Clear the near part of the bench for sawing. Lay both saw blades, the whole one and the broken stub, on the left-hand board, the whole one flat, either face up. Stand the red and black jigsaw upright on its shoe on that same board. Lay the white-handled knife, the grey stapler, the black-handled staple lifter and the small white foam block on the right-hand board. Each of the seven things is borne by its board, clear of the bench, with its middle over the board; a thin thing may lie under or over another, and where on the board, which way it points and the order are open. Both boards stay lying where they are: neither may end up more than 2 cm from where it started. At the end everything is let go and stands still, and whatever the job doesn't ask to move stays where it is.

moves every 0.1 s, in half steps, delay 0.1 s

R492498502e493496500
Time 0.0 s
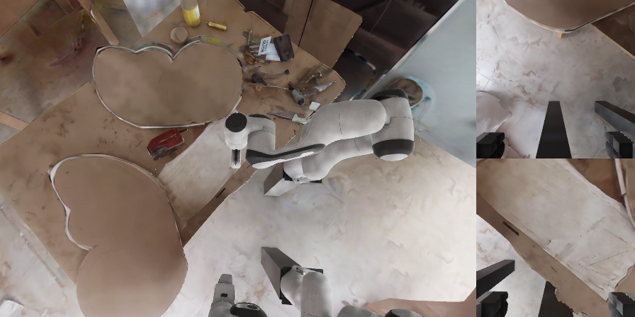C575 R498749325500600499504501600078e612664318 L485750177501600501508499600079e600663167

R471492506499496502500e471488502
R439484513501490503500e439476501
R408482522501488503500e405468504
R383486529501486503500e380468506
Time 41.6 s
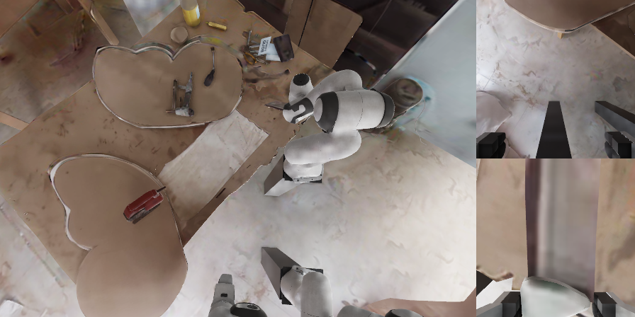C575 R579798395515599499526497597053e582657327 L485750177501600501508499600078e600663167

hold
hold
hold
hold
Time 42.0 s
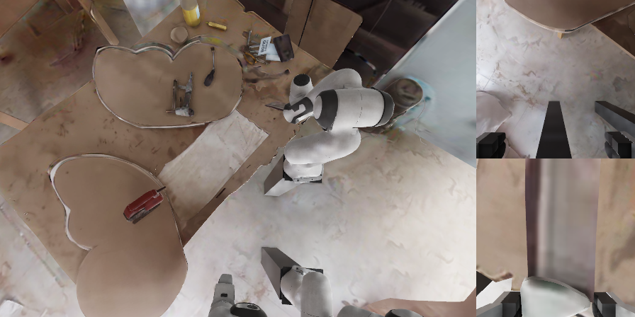C575 R579799396515599499526497597053e582657329 L485750177501600501508499600078e600663167

R496498507498496499490e498500503
R483496529499484497490e493502519
R461492563499472497490e486504540
R433492590500460496490e476510565
R405494606499450495490e464516576
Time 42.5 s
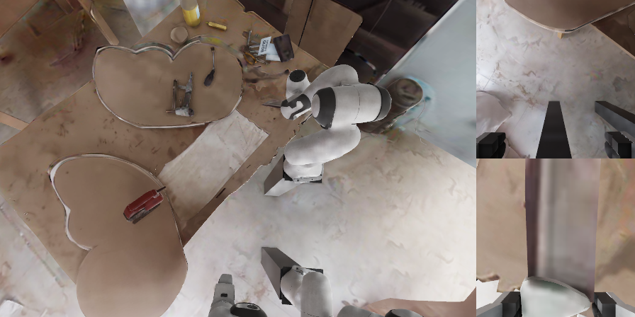C575 R574797404517599502509497599053e580658333 L485750177501600501508499600078e600663167

R373494609499444495490e452522581
R344498603496438495490e439528580
R319502591496434495490e424536574
R301508570497436498490e416542564
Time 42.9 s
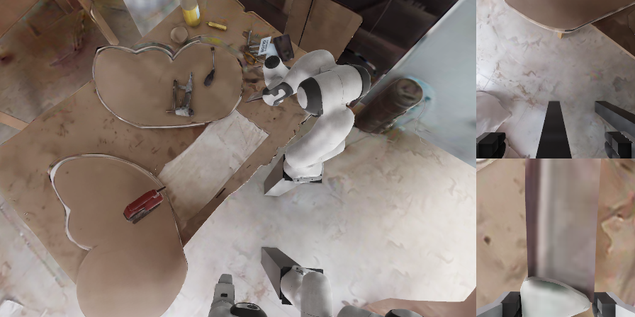C575 R545796426518598509464498593053e569663348 L485750177501600501508499600078e600663167

R296512547497438498490e415546554
R304514521497442498490e417546539
R316514501497448498490e422544526
R345514487496458500490e434540517
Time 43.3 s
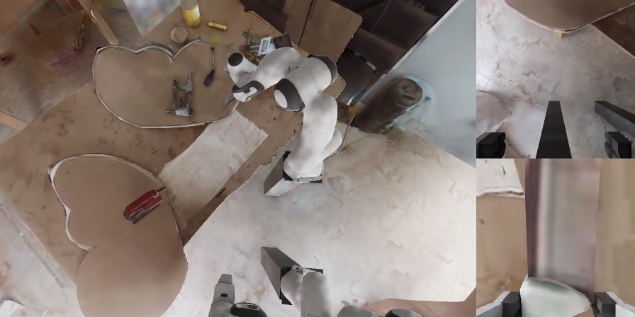C575 R502798433514598515425500566053e552671358 L485750177501600501508499600078e600663167

R390512486497470501490e453530509
R438508491497482501490e472518504
R480504495498494499490e490506501
hold
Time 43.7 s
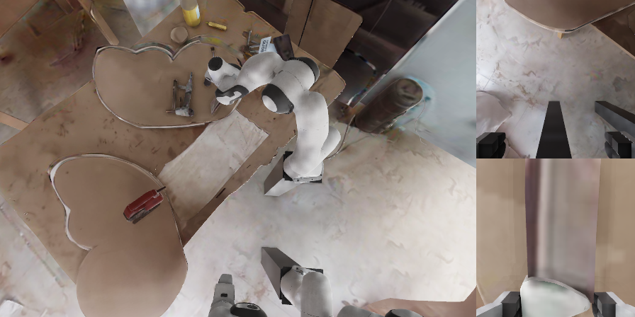C575 R481800431511598516413501550053e543677360 L485750177501600501508499600078e600663167

hold
hold
hold
R486522504
R476542509
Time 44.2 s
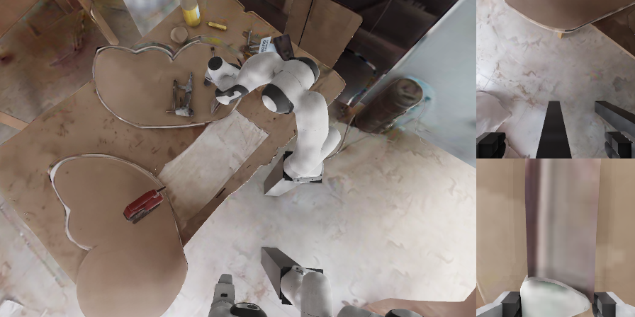C575 R481800431511598516413502550053e542678360 L485750177501600501508499600078e600663167

R479540508
R492520505
R502500501
hold
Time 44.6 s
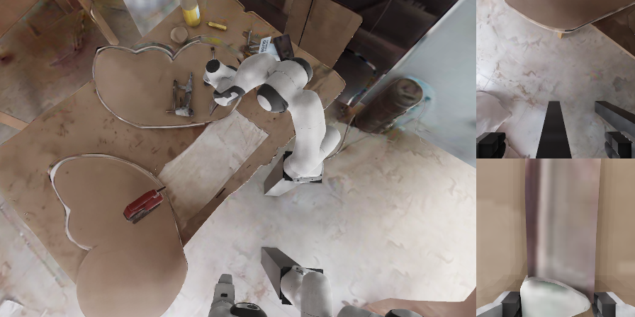C575 R478806432511598516413502550053e539682363 L485750177501600501508499600078e600663167

R501504498502500501524
R500504500502500501524
R500502500500500500523
hold
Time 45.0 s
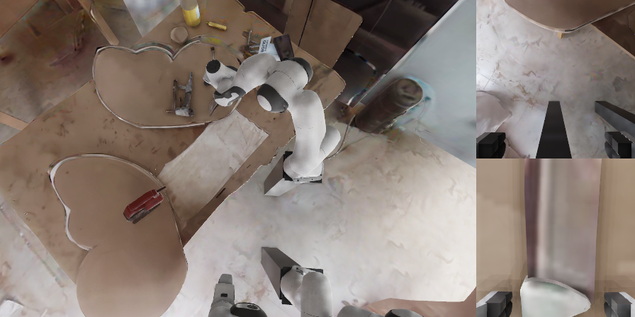C575 R478806432511598516413501550074e539682363 L485750177501600501508499600078e600663167

R500490500
R500480500
R516444496
R531416490
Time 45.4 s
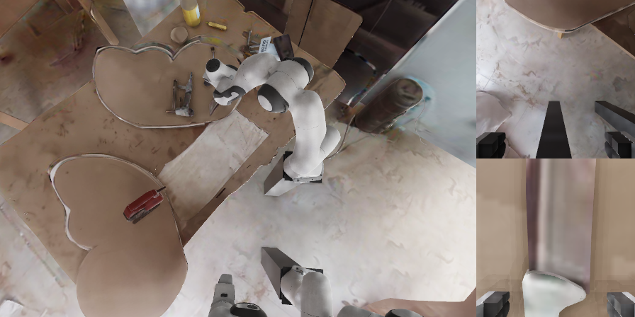C575 R479803432511598516413501550076e540680362 L485750177501600501508499600078e600663167

R526440492
R509486496
R497520498
R497508501
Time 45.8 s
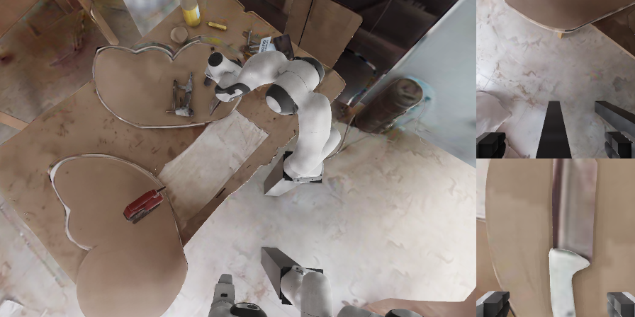C575 R482794431511598516413502550076e546674358 L485750177501600501508499600078e600663167

R499492502
hold
hold
hold
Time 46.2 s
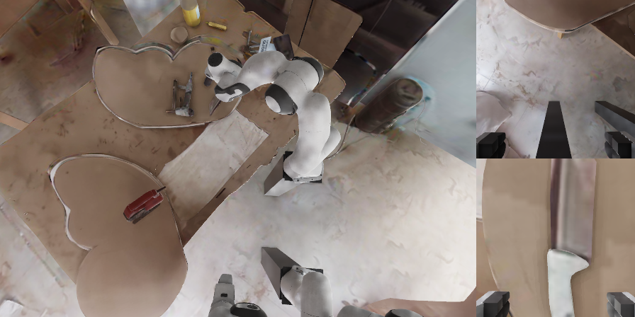C575 R482794431511598516413502550076e545675358 L485750177501600501508499600078e600663167

hold
hold
R511502504499502502500e505498503
R543508518498510503500e516496509
R589514538498522503500e530494516
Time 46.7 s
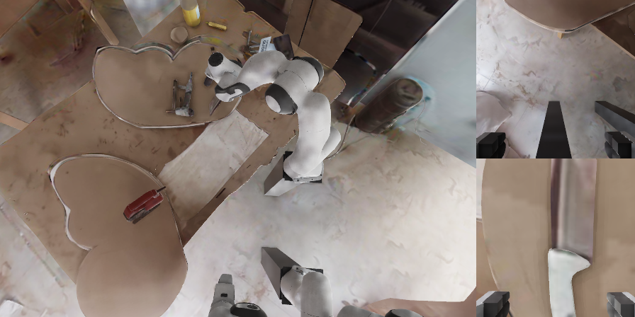C575 R484794432511598515415501552076e547674359 L485750177501600501508499600078e600663167

R633516550497534505500e547490518
R664518548494542506500e559486518
R691522538495548509500e570484516
R711524524495554509500e577484511
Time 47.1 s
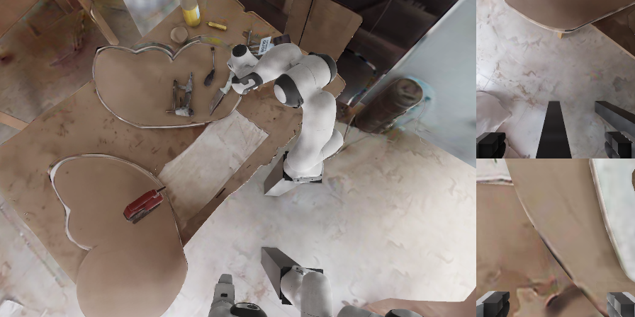C575 R514799442510599509433501574076e556673363 L485750177501600501508499600078e600663167

R725524505497560510500e581482504
R727522481497562510500e582482495
R723522457499564509500e581482485
R711522434499564509500e578484478
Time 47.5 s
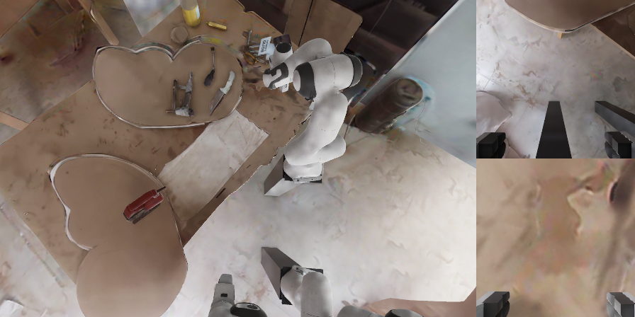C575 R563804442506600501474500597076e573669364 L485750177501600501508499600078e600663167

R690518417500562507500e569484473
R664514406500558507500e560486468
R636512404501552505500e550486467
R608510408501544503500e540490468
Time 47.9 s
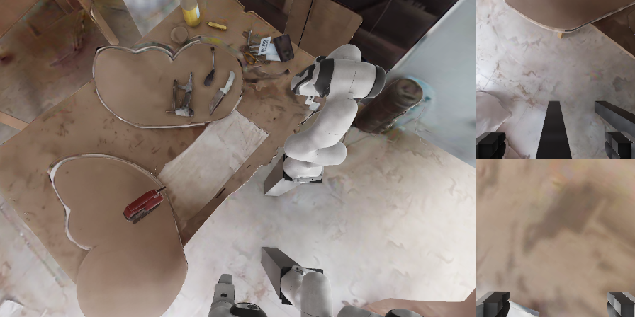C575 R603808424501600499522500598076e588667359 L485750177501600501508499600078e600663167

R580508419502536501500e531492472
R553504438502528501500e519494476
R526502464500516500500e508496486
R504500489e500498496
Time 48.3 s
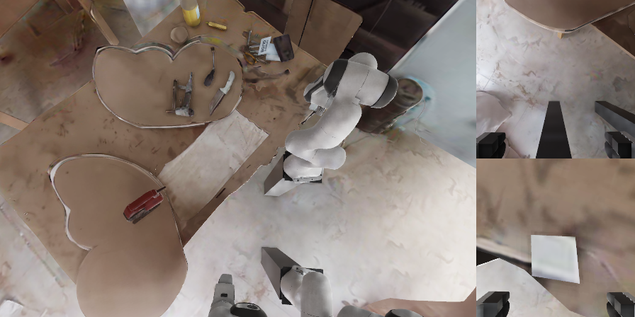C575 R619810409500600500545500589076e594665354 L485750177501600501508499600078e600663167

hold
hold
hold
hold
R483504509503494499490
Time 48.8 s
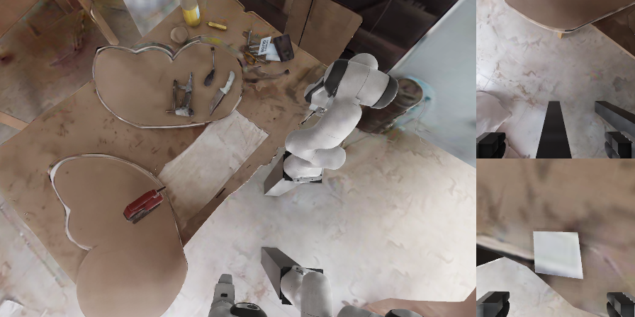C575 R620810408500600500546500589076e594665354 L485750177501600501508499600078e600663167

R467510517504490498490
R464524518504492498500
R476534514502494497500
R496536507
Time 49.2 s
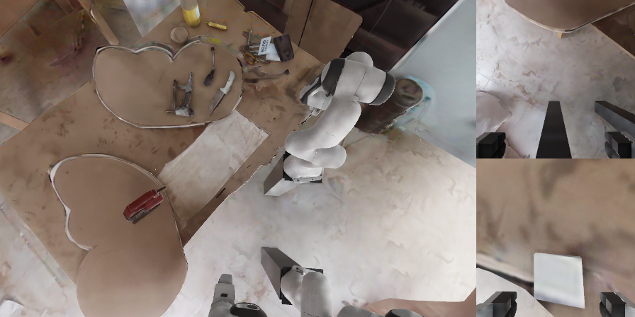C575 R614813411501600502541498591064e593667357 L485750177501600501508499600078e600663167

R500534504
R502524501
R502516501
R499510502
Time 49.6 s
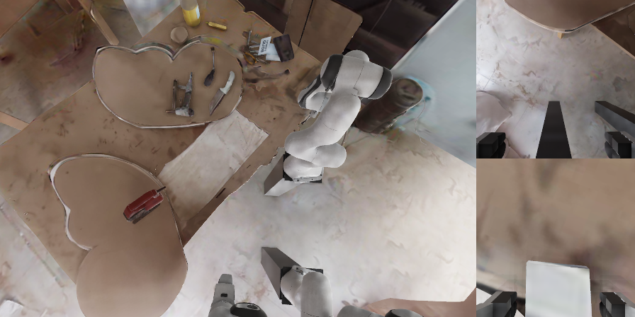C575 R613819411502600502540498591064e595670363 L485750177501600501508499600078e600663167

R499508502
R501508503
R502506501
R502504501500500500460
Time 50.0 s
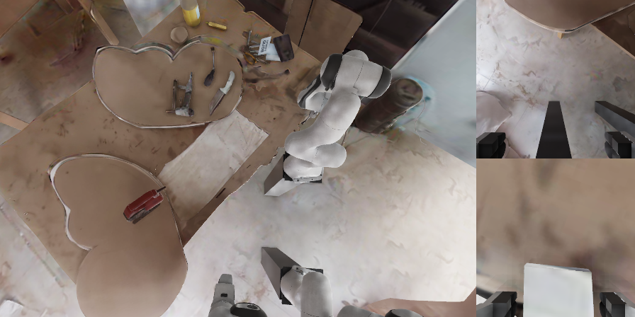C575 R613820411502600502540498592064e595671365 L485750177501600501508499600078e600663167

R500504500500500500460
R500502500500500500460
R500502500500500500460
R500502500500500500460
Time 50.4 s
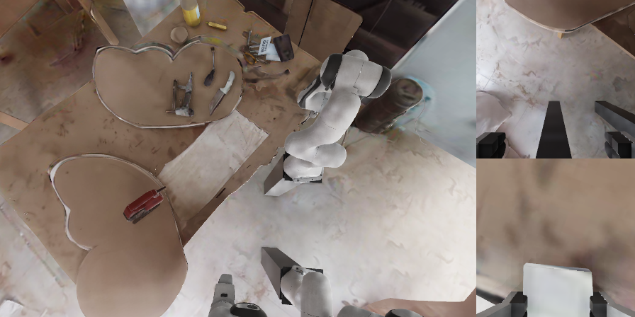C575 R613820411502600502540498592042e595671365 L485750177501600501508499600078e600663167

R500502500500500500460
R502492501
R502480501
R497436501
R494398499
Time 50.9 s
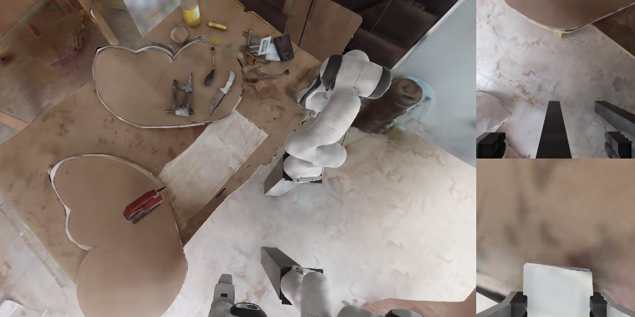C575 R613818412502600502540497591042e594669361 L485750177501600501508499600078e600663167

R477382503
R464394509
R473448507
R491488499
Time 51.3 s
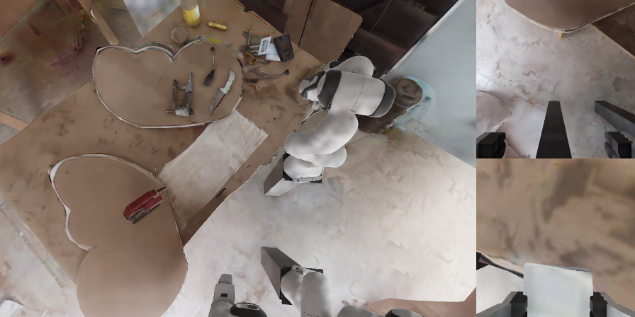C575 R609796414502600502540497592042e587660342 L485750177501600501508499600078e600663167

R506510494
R503504499
hold
hold
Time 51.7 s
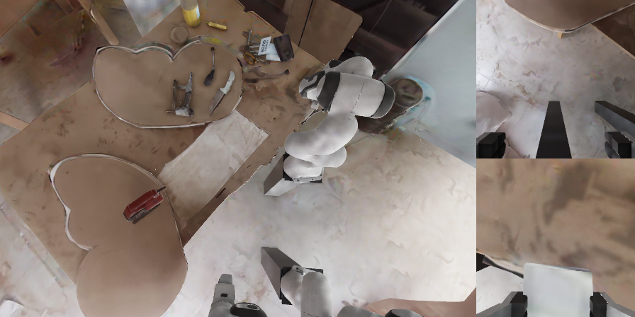C575 R609796414502600502540497591042e586659340 L485750177501600501508499600078e600663167

hold
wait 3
R496500507e501500503
R485498529500498500490e500504516
R471496562500496500490e499508534
